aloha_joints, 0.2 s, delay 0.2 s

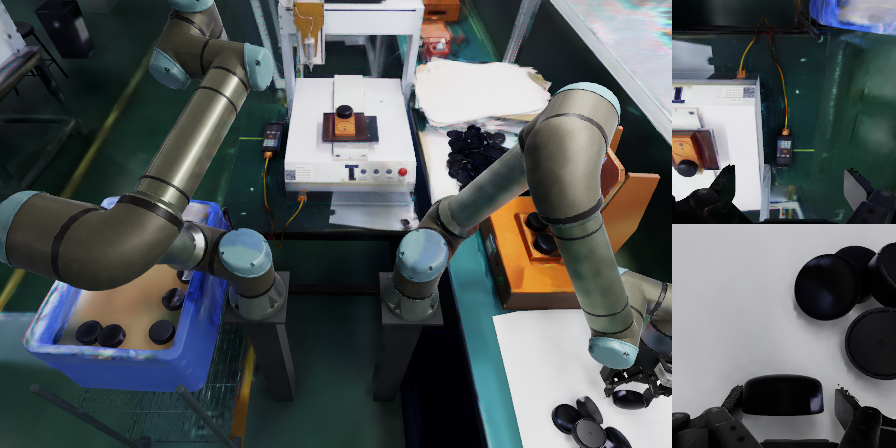R joints -34 -68 119 -150 -110 -112, -264 -678 32, -35 9 -93, 22 97 1, 75. L joints 72 -126 111 -103 -82 -15, 377 271 436, 47 1 -88, 0 100 2, 88. Camera -562 -6 998, 64 0 -76, 1 -100 1
[1.259, -2.194, 1.943, -1.798, -1.423, -0.258, 1.00, -0.594, -1.182, 2.081, -2.615, -1.915, -1.956, 0.86]

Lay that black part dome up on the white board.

[1.259, -2.194, 1.943, -1.798, -1.423, -0.258, 1.00, -0.851, -1.195, 1.942, -2.218, -1.420, -2.196, 0.85]
